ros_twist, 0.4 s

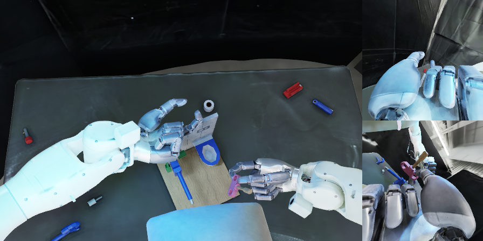R 295 -94 241, -22 92 32, -35 -38 86, 16, tips -39 -84 195, -37 -106 195, -20 -77 98, -1 -80 91, 17 -86 81. L 448 12 344, 60 -70 39, -55 -71 -44, 30, tips -47 78 196, -45 116 196, -20 75 101, 1 78 94, 18 84 83. Camera 176 51 1037, 33 -2 -94, -6 -100 0

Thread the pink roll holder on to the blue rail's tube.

right_twist: {linear: {x: -0.072, y: 0.037, z: -0.051}, angular: {x: 0.53, y: 1.10, z: -0.16}}
right_gripper: {position: 0.000}
right_thumb: {thumb_x: 0.000, thumb_y: 0.000, thumb_z: 0.000}
right_index: {index_x: 0.000, index_y: 0.000, index_z: 0.000}
right_middle: {middle_x: 0.000, middle_y: 0.000, middle_z: 0.000}
right_ring: {ring_x: 0.000, ring_y: 0.000, ring_z: 0.000}
right_little: {little_x: 0.000, little_y: 0.000, little_z: 0.000}
left_twist: {linear: {x: 0.000, y: 0.000, z: 0.000}, angular: {x: 0.00, y: 0.00, z: 0.00}}
left_gripper: {position: 0.033}
left_thumb: {thumb_x: 0.000, thumb_y: 0.000, thumb_z: 0.000}
left_index: {index_x: 0.000, index_y: 0.000, index_z: 0.000}
left_middle: {middle_x: 0.000, middle_y: 0.000, middle_z: 0.000}
left_ring: {ring_x: 0.000, ring_y: 0.000, ring_z: 0.000}
left_little: {little_x: 0.000, little_y: 0.000, little_z: 0.000}
